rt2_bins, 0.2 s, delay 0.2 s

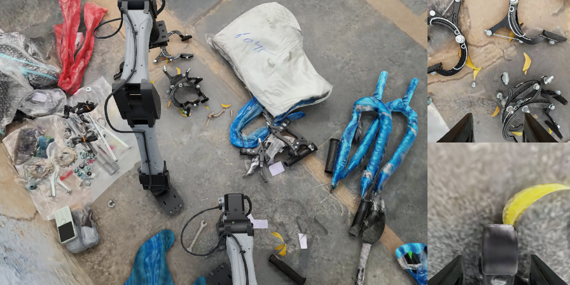R 111 -50 23, 0 -1 -100, 91 -42 0, 50. L 244 564 202, 5 15 -99, 94 -35 0, 39. Camera 67 -7 1068, 16 22 -96, 81 -59 0

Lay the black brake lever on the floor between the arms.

0 127 127 142 127 129 108 124 128 128 128 128 128 128 150
